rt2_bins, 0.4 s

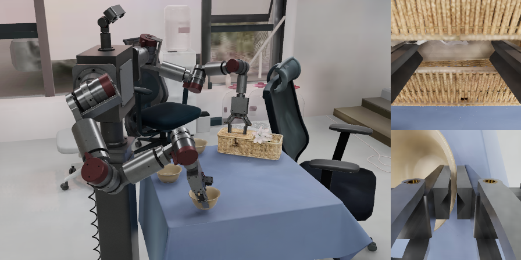R 406 -396 70, 19 41 -89, 12 -91 -40, 5. L 508 267 80, -6 -26 -96, 98 -22 0, 65. Camera 517 -1773 857, -10 93 -34, 99 11 0

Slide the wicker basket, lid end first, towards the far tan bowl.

0 208 163 128 128 128 112 255 122 103 127 126 129 133 49
